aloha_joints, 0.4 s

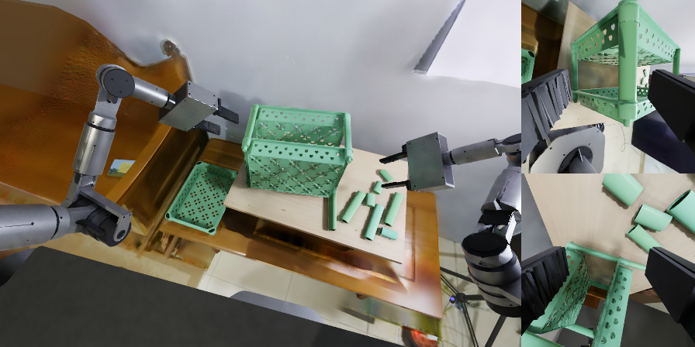R joints 147 -101 -15 -63 -6 96 45, 630 -248 361, 15 57 -81, -94 -17 -29, 72. L joints 50 94 -101 -101 -32 91 -40, 602 247 491, 40 -59 -70, 6 -74 66, 72. Base. Head 14 57. Camera 129 14 1003, 53 15 -83, 24 -97 -2
[0.878, 1.644, -1.761, -1.758, -0.562, 1.586, -0.706, 1.00, 2.574, -1.768, -0.258, -1.096, -0.106, 1.674, 0.778, 1.00, 0.000, 0.000, 0.000, 0.244, 0.994]

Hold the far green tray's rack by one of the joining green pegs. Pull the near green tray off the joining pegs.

[0.877, 1.644, -1.761, -1.758, -0.562, 1.586, -0.706, 0.98, 2.707, -1.815, -0.066, -1.022, -0.174, 1.859, 0.996, 1.00, 0.000, 0.000, 0.000, 0.244, 0.992]
